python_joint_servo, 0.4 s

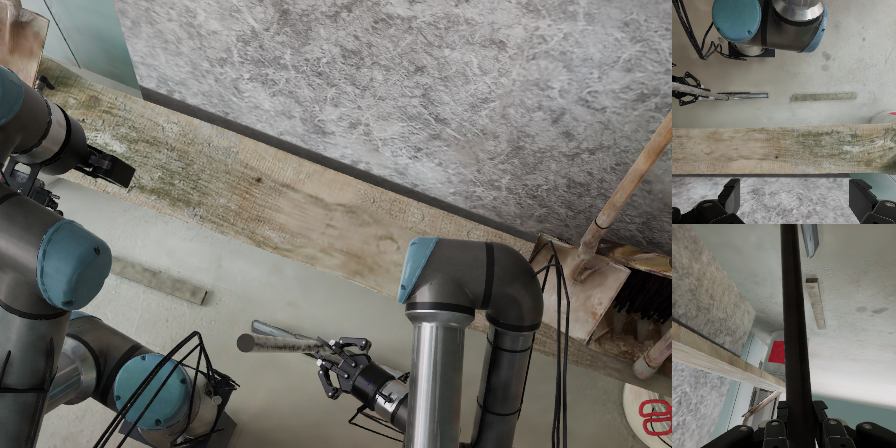R joints 107 -7 144 -283 -39 -40, 217 115 417, 27 90 -34, -96 20 -21, 23. L joints 84 -124 80 -58 -88 -6, 212 425 1028, 21 1 -98, 0 100 1, 87. Camera -78 -40 1994, 33 13 -94, 38 -93 0
right.servo_j([1.871, -0.120, 2.505, -4.944, -0.672, -0.696])
right.gripper.move(0.023)
left.servo_j([1.458, -2.165, 1.402, -1.018, -1.543, -0.112])
left.gripper.move(0.087)

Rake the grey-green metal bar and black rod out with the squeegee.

right.servo_j([1.875, -0.142, 2.513, -4.931, -0.677, -0.694])
right.gripper.move(0.000)
